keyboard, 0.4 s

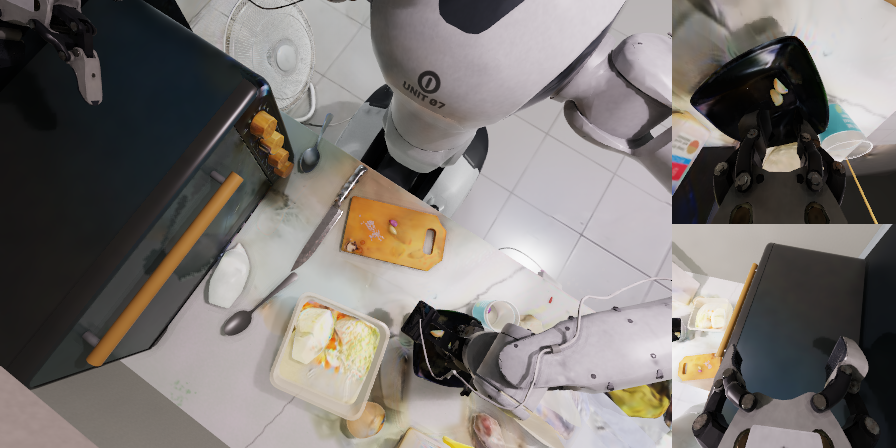R -334 338 219, -29 56 -77, -94 -2 33, 120. L 242 709 -109, 0 100 1, 57 -1 82, 28. Camera 771, 0 98 19, 100 0 0

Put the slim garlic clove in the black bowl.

L> a39 r42 w84 i2 e10 j2 x1
